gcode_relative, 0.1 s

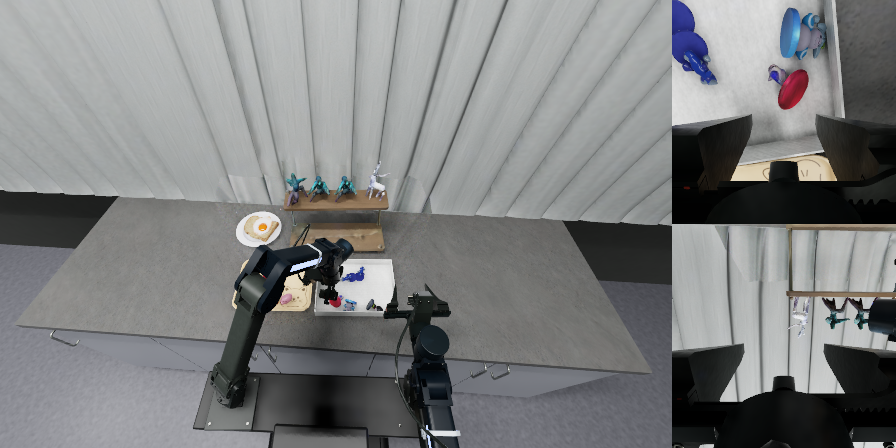R 244 -236 276, 100 3 -6, -3 100 -1, 84. L 326 -13 91, 0 -5 -100, -98 19 -1, 53. Camera -107 -34 987, 63 2 -77, 2 -100 0

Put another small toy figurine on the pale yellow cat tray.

T2 G91 G1 X-1.4 Y-3.3 Z0.3 A-0.1 B0.1 C0.5 S55.0
